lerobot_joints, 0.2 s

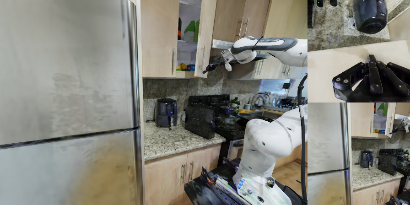R joints 30 -45 -36 -113 3 126 -28, 486 -129 632, 76 32 -57, -33 94 9, 0. Camera -164 650 534, 91 -36 -22, -37 -93 0
{"j1.pos": 29.6, "j2.pos": -45.0, "j3.pos": -35.6, "j4.pos": -112.9, "j5.pos": 3.0, "j6.pos": 125.5, "j7.pos": -28.3, "grip.pos": 0}

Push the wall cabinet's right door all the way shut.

{"j1.pos": 24.7, "j2.pos": -36.8, "j3.pos": -29.8, "j4.pos": -111.5, "j5.pos": -1.5, "j6.pos": 131.0, "j7.pos": -19.3, "grip.pos": 0}
